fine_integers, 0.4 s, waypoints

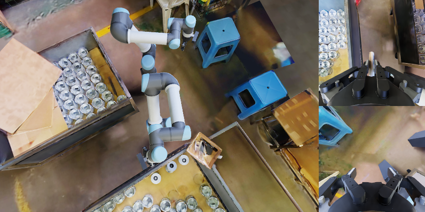R -329 -282 488, 2 1 -100, 68 73 2, 85. L 271 452 628, 33 -4 -94, 9 -99 7, 15. Camera 173 447 1809, -9 -23 -97, -93 36 0
-32854,-28193,48837,11388,29110,301,8495,27051,45235,62850,30401,1498,5059,1471

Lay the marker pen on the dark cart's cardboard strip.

-32850,-28194,48832,11387,29109,302,8493,33520,25659,62040,28483,-6945,4513,8
